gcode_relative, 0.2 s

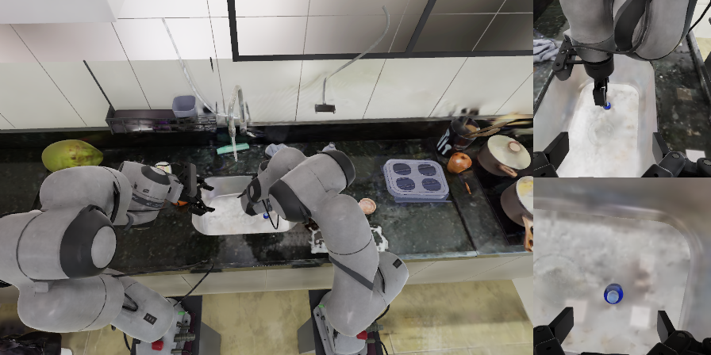R 457 -79 -84, -1 0 -100, 9 -100 0, 88. L 390 136 152, 6 -71 -70, -100 -9 0, 88. Camera -146 -29 1158, 53 -4 -85, -5 -100 1

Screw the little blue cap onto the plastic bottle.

T1 G91 G1 X-0.2 Y3.4 Z-16.9 A0.0 B0.0 C0.0 S53.4
T2 G91 G1 X0.0 Y0.0 Z0.0 A0.0 B0.0 C0.0 S88.4
